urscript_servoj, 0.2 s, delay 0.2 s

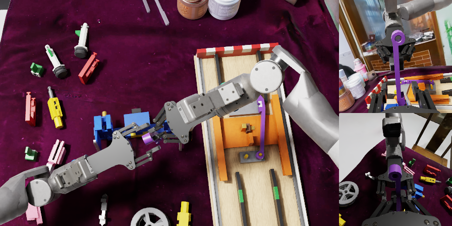R joints 69 34 -82 -77 43 -12 66, 370 58 236, -35 83 -44, 84 48 24, 8. L joints -53 59 110 -96 -36 -57 8, 373 69 193, 45 -87 19, -84 -49 -23, 47. Camera 126 13 1113, 32 2 -95, 6 -100 0
servoj([1.1963, 0.5872, -1.4275, -1.3482, 0.7458, -0.2101, 1.1488]) # right
rq_move(228) # right
servoj([-0.9273, 1.0324, 1.9130, -1.6707, -0.6258, -0.9993, 0.1452]) # left
rq_move(91) # left

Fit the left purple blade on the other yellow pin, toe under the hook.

rq_move(255) # right
servoj([-0.9240, 1.0421, 1.9165, -1.6644, -0.6262, -1.0165, 0.1374]) # left
rq_move(69) # left
